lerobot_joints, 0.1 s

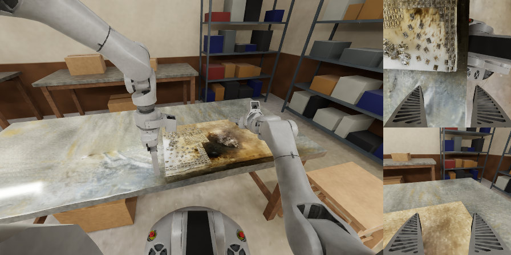R joints -67 -1 1 -102 -1 -54 1, 519 -248 112, 91 -2 -42, -1 -100 2, 119. L joints -44 24 146 -103 -86 44 -29, 224 174 80, 0 0 -100, -97 -26 0, 119. Base. Camera -235 24 547, 84 0 -55, 0 -100 0
{"right_j1.pos": -67.0, "right_j2.pos": -1.0, "right_j3.pos": 1.0, "right_j4.pos": -101.5, "right_j5.pos": -0.8, "right_j6.pos": -54.0, "right_j7.pos": 0.9, "right_grip.pos": 99, "left_j1.pos": -44.1, "left_j2.pos": 23.8, "left_j3.pos": 146.5, "left_j4.pos": -102.5, "left_j5.pos": -85.5, "left_j6.pos": 44.2, "left_j7.pos": -29.3, "left_grip.pos": 99, "forward.pos": 0.0, "left.pos": 0.0, "turn_left.pos": 0.0}

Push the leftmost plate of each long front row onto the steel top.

{"right_j1.pos": -67.0, "right_j2.pos": -1.0, "right_j3.pos": 1.0, "right_j4.pos": -101.5, "right_j5.pos": -0.8, "right_j6.pos": -54.0, "right_j7.pos": 0.9, "right_grip.pos": 99, "left_j1.pos": -44.1, "left_j2.pos": 23.8, "left_j3.pos": 146.4, "left_j4.pos": -102.5, "left_j5.pos": -85.5, "left_j6.pos": 44.2, "left_j7.pos": -29.3, "left_grip.pos": 99, "forward.pos": 9.8, "left.pos": -2.6, "turn_left.pos": -0.4}
